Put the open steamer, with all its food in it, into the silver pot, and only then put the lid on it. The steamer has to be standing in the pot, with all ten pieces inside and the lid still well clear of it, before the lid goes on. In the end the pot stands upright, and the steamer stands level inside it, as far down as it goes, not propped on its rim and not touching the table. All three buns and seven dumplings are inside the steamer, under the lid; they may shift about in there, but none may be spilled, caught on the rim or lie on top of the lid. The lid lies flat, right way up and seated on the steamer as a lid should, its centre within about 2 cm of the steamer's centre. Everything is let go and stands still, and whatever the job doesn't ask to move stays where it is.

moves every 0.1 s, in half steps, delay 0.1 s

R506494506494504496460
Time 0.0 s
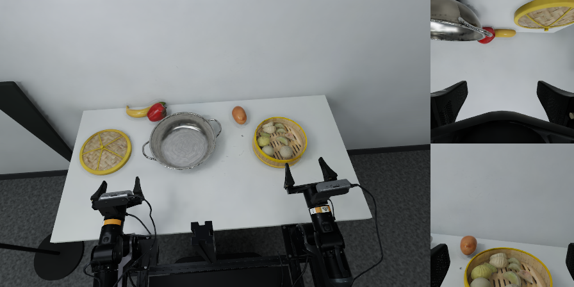C561 R568669329486495599599491513100 L420683319489522597401501488100

R509490515486506491460
R516482529475510485460
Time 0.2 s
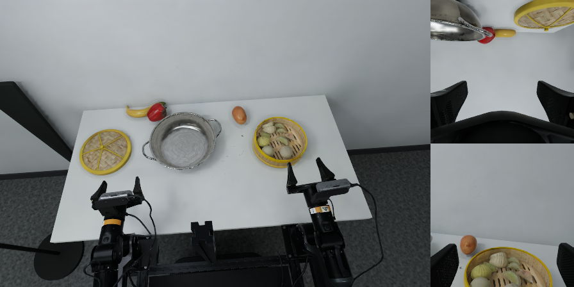C561 R568669329487496599599491513075 L420683319489522597401501488100

R522476539467512478467
R527478554458512472480
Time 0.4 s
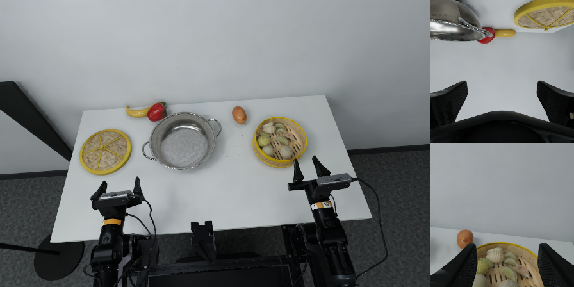C561 R569667331489504599599489511045 L420683319489522597401501488100

R528482566452510467494
R528492580448506469500
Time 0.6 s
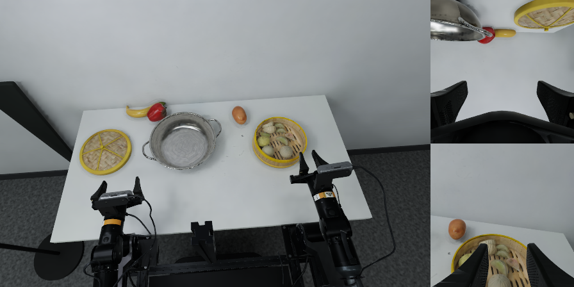C561 R571665336493517598598483510032 L420683319489522597401501488100

R525500588448500471500
R523512597445494475500
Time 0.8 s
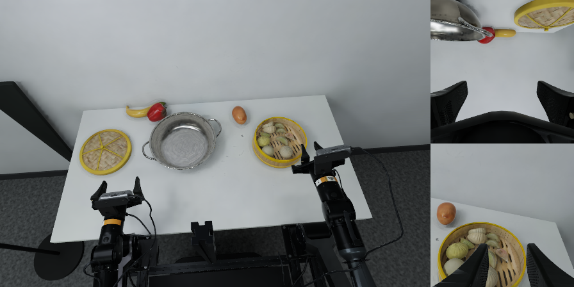C561 R573664342498532595596475511032 L420683319489522597401501488100

R518522603445486481500
R518538613445480485500
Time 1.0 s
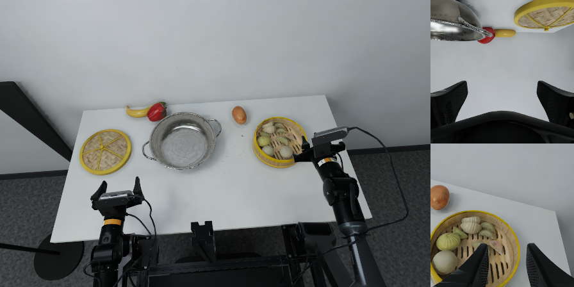C561 R575665351499547588595472516032 L420683319489522597401501488100

R519552617447476487500
R519568619450470493500
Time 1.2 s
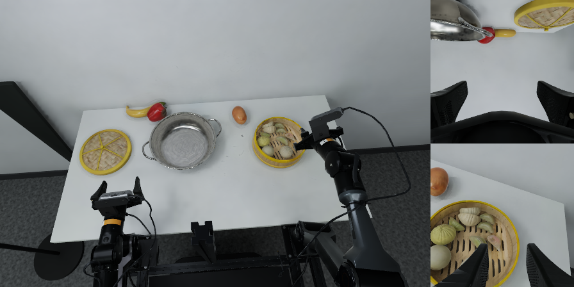C561 R577668361497561579592471526032 L420683319489522597401501488100

R519582619452468499500
R522592611460464506500
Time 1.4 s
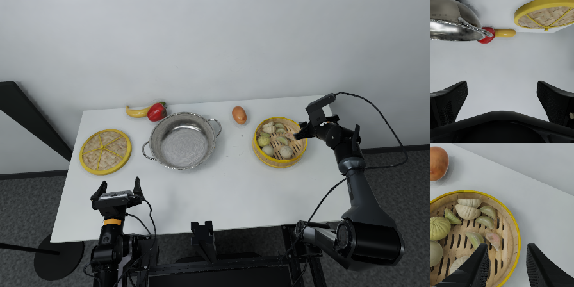C561 R578675371492573568589475537032 L420683319489522597401501488100

R522600605463464508500
R519600589471466510500
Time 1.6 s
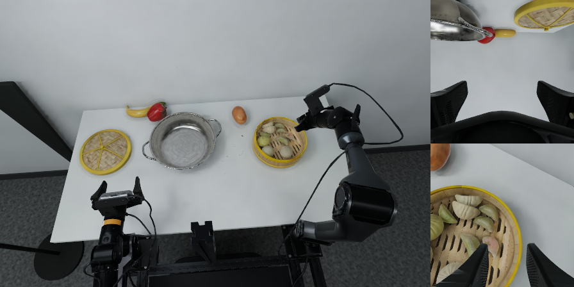C561 R580683381485580558586481548032 L420683319489522597401501488100

R518594575477468513500
R515576555485472513500
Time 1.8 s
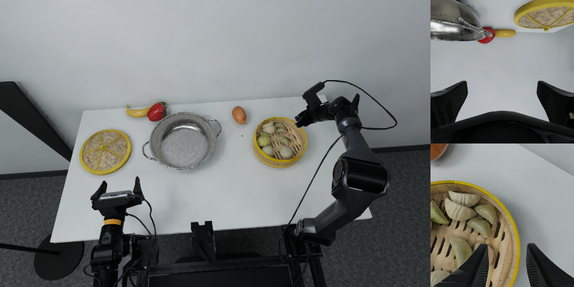C561 R582692389477584549581489557032 L420683319489522597401501488100

R512564541489476513500
R508548529493482512500
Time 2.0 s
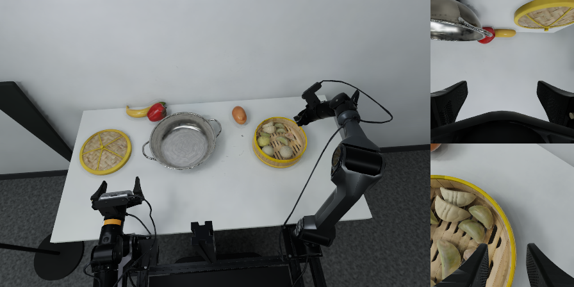C561 R584699393471585543577494563032 L420683319489522597401501488100

R505538522495486510500
R503520512498490506500
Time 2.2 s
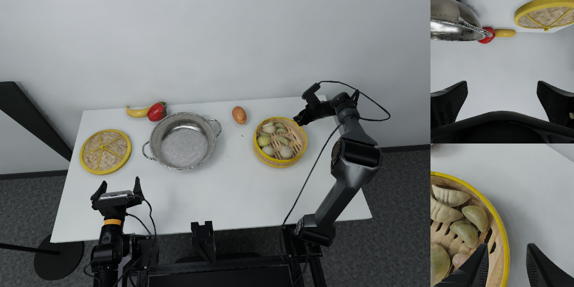C561 R585704396467585541575497566032 L420683319489522597401501488100

R500508506500494504500
hold
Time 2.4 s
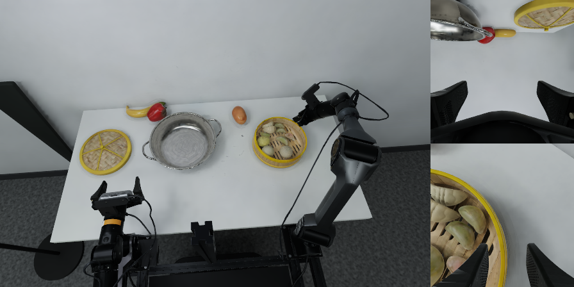C561 R585706397465585539573499568032 L420683319489522597401501488100

hold
hold
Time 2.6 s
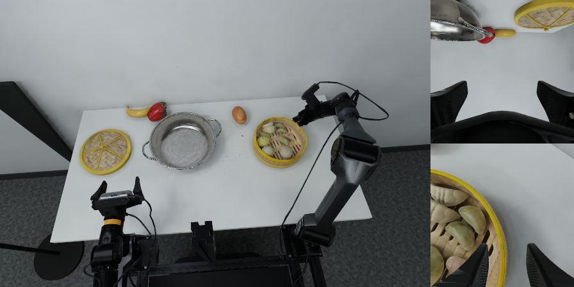C561 R585706397465585539573499568032 L420683319489522597401501488100

hold
hold
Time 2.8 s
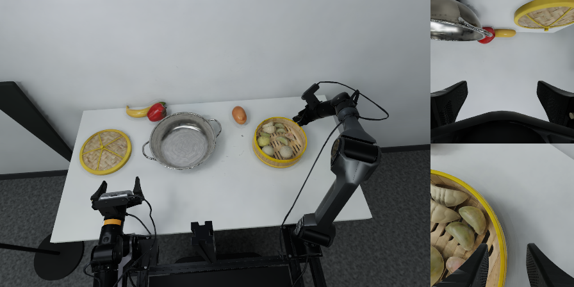C561 R585706397464585539573499569032 L420683319489522597401501488100

hold
hold
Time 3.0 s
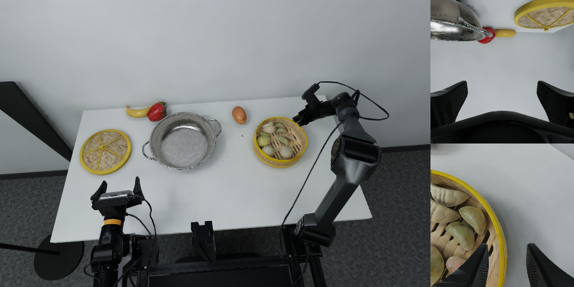C561 R585706397464585539573499569032 L420683319489522597401501488100

hold
hold
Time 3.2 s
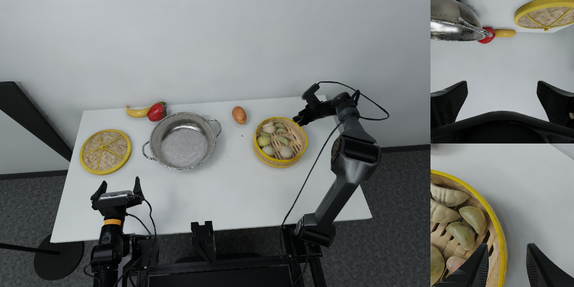C561 R585706397464585539573499569032 L420683319489522597401501488100

R496524498
R492548498500498502500
R492564496
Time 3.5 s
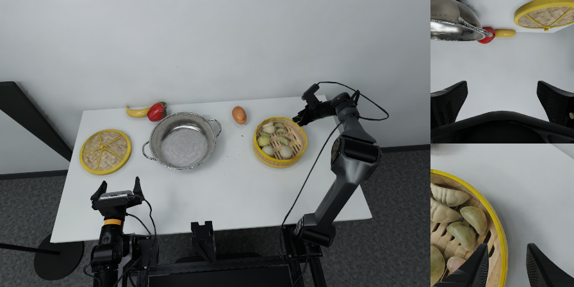C561 R584707397463584539572500569032 L420683319489522597401501488100

R494568498
R498554500
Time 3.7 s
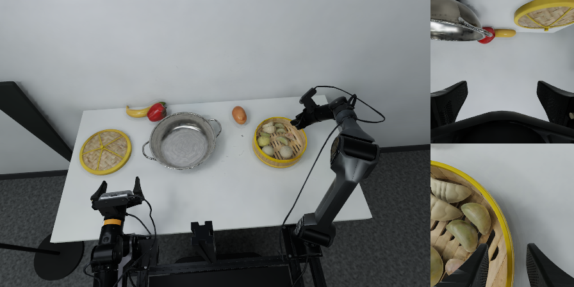C561 R583712396461584537571502570032 L420683319489522597401501488100

R500544502
R500526502
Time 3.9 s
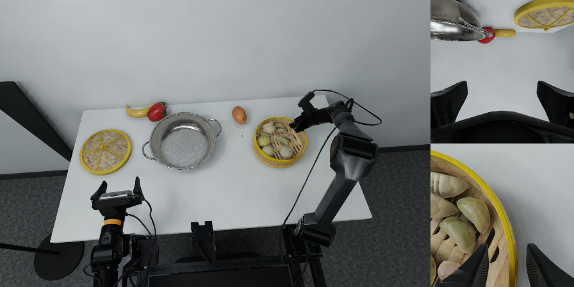C561 R583717396461584537571502570032 L420683319489522597401501488100

R500516502
R498508500500502498468
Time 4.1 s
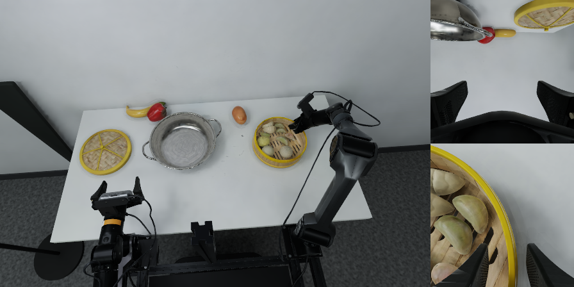C561 R583718396461584538571502570032 L420683319489522597401501488100

R498506500500502498468
R498506498500502498484
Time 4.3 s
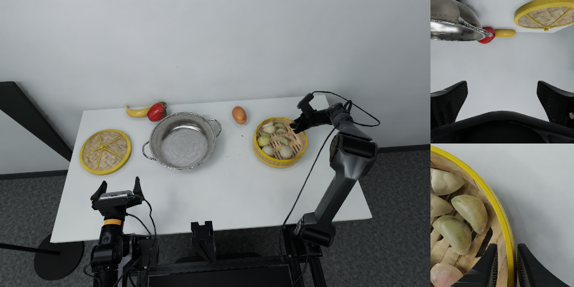C561 R583718396461584538571501570013 L420683319489522597401501488100

R498506498498500498491
R498506498498500500491
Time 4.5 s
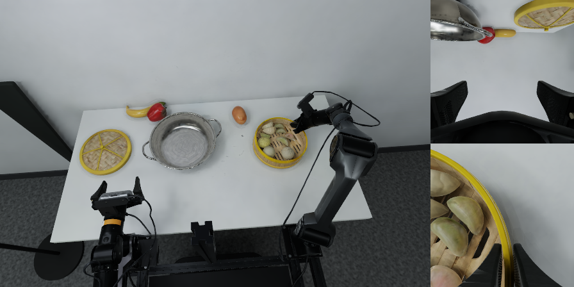C561 R583718397462584539571501570009 L420683319489522597401501488100

R500506496498502500491
R500490496
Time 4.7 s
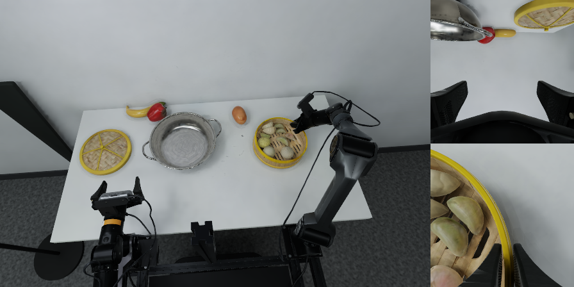C561 R583718397462584539572501570009 L420683319489522597401501488100

R500474498
R500462498
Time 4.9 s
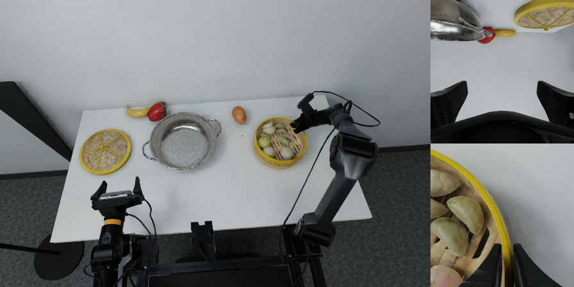C561 R583718396462584539572501570009 L420683319489522597401501488100

R502450500
R500452502
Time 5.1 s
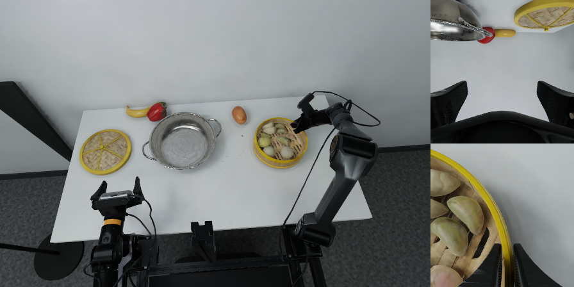C561 R584718396463585538572501569009 L420683319489522597401501488100

R496456504
R494460506
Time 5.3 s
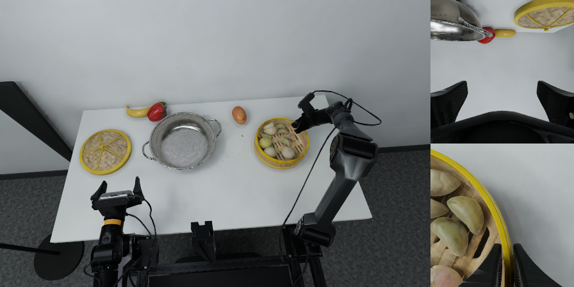C561 R585717395464586537572500570009 L420683319489522597401501488100

R494460508504500504491
R494460508504500504491
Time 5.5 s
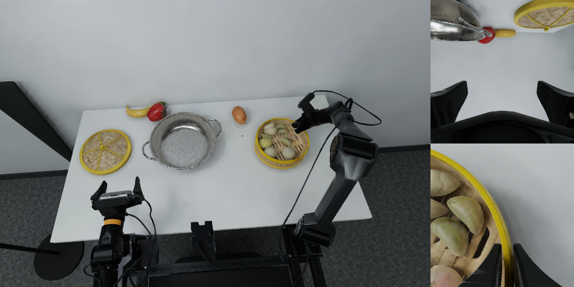C561 R585717395464586537572500570009 L420683319489522597401501488100

R494468506
R496480504
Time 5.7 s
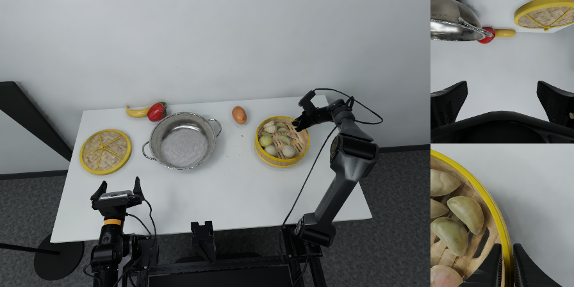C561 R584714396463585537572500570009 L420683319489522597401501488100

R498492502
hold
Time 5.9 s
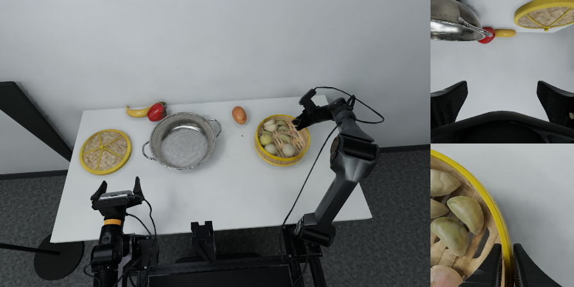C561 R584712396463585538572500570009 L420683319489522597401501488100

hold
hold
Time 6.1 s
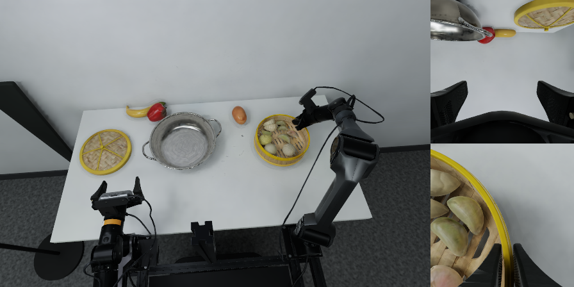C561 R584712396463585538572500570009 L420683319489522597401501488100

R494478500
R488456499
R462428498502504500491
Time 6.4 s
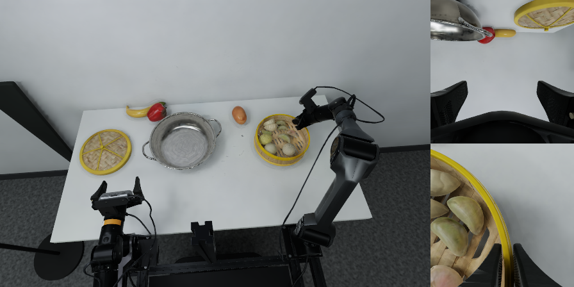C561 R584711396463585538572501569009 L420683319489522597401501488100

R436412496502506500491
R406410497500506502491
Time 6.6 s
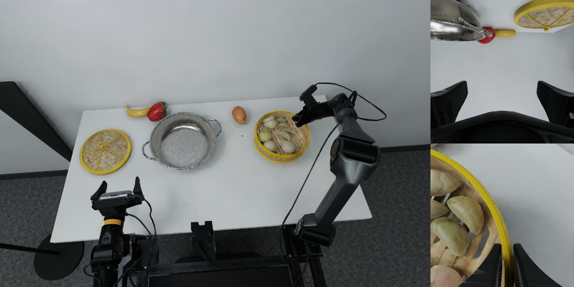C561 R581704396463585539573500569009 L420683319489522597401501488100

R390416496498508502491
R376444493498510502491
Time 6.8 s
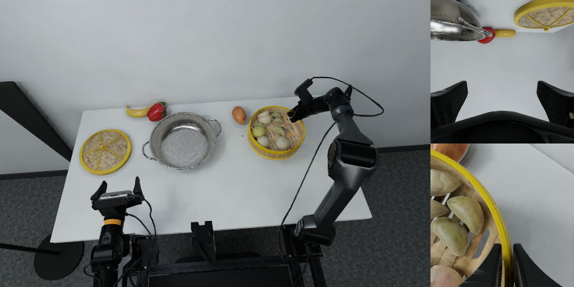C561 R573697396464584540574500568009 L420683319489522597401501488100

R368470493500512502491
R362490496502514502491
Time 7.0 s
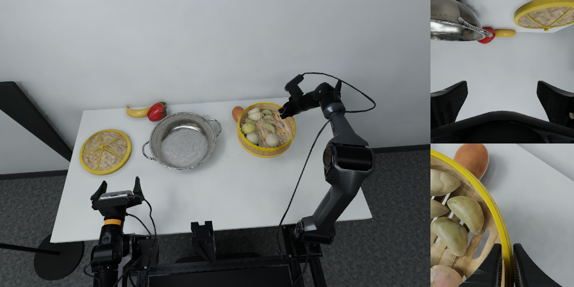C561 R562691395464585539575502566009 L420683319489522597401501488100

R364502500502516500491
R366502504504516500491
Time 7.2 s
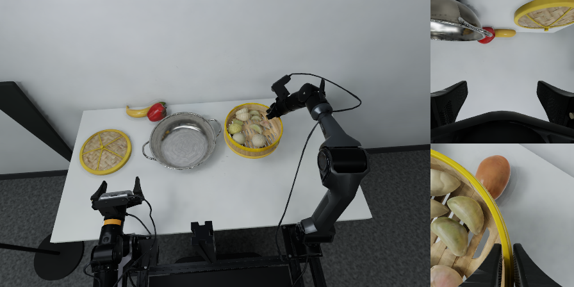C561 R549691393464585538576503565009 L420683319489522597401501488100

R365500506506516500491
R363498510508516500491
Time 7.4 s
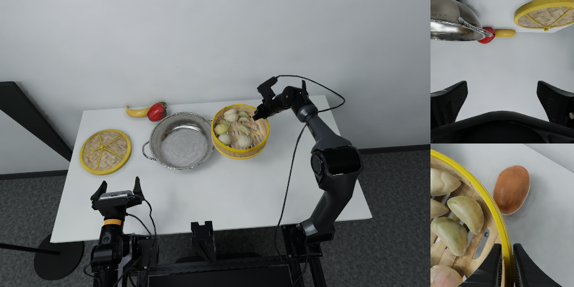C561 R538692392466586538578503562009 L420683319489522597401501488100

R361496514508516502491
R359494514510516503491
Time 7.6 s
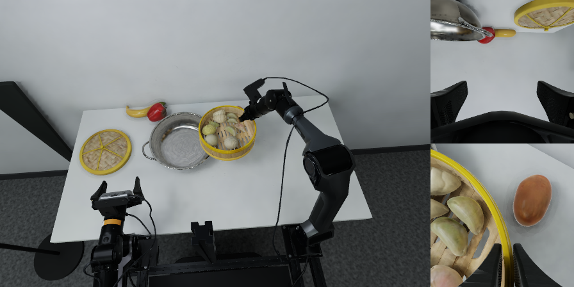C561 R526692391469587538580503559009 L420683319489522597401501488100

R359492516510516505491
R363490514510514505491
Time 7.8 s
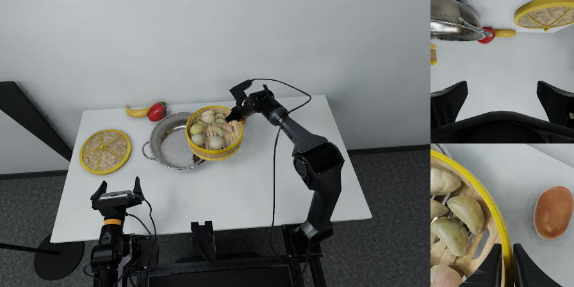C561 R514693391471587540583502556009 L420683319489522597401501488100

R369490511510512505491
R389490510510510503491
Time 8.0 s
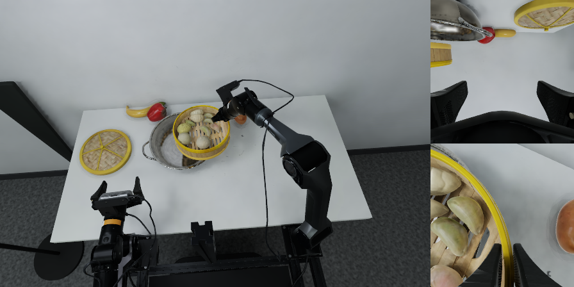C561 R503693391473587541585502553009 L420683319489522597401501488100

R407488511510508503491
R429486514510506505491
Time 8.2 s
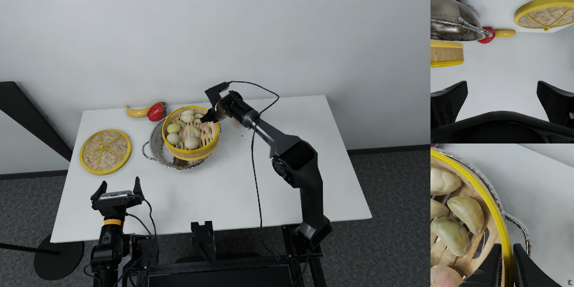C561 R494694390474587542587501550009 L420683319489522597401501488100

R443484515510504505491
R463484516510502505491
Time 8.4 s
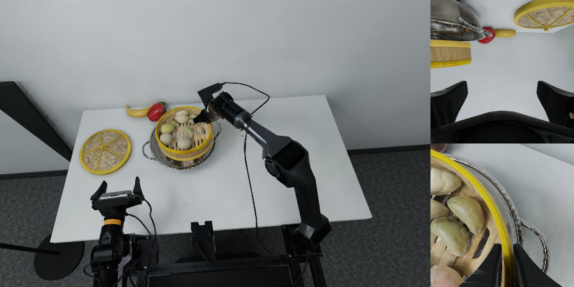C561 R489694389475587542588501548009 L420683319489522597401501488100

R477484517510500505491
R485482517512498505491
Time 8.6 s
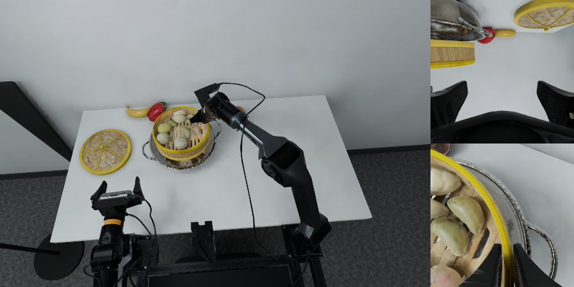C561 R487694389476588542588502547009 L420683319489522597401501488100

R487482519512498505491
R487482519512496505491
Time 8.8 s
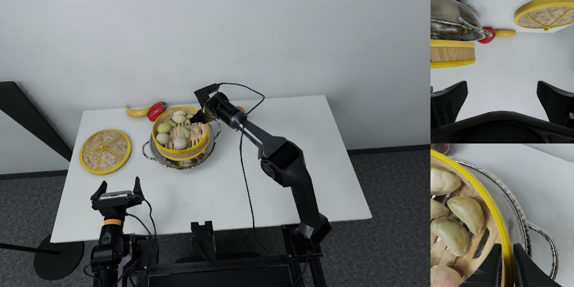C561 R487694389477588542588501547009 L420683319489522597401501488100

R487482517512496505491
R487484515512496505491
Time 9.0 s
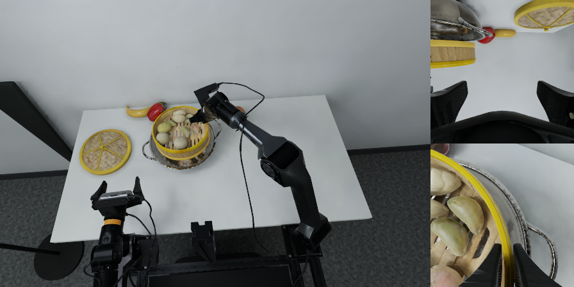C561 R487694390476587543588501547009 L420683319489522597401501488100

R489486513510498505491
R492490508506498502491
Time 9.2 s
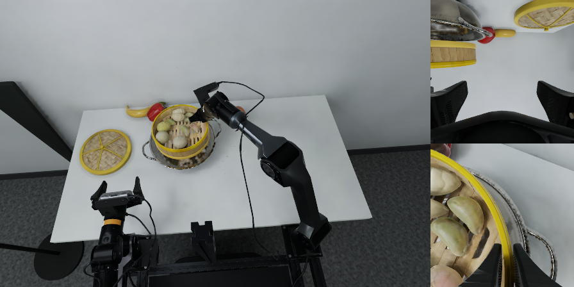C561 R486693391475586545588501547009 L420683319489522597401501488100

R496494502
hold
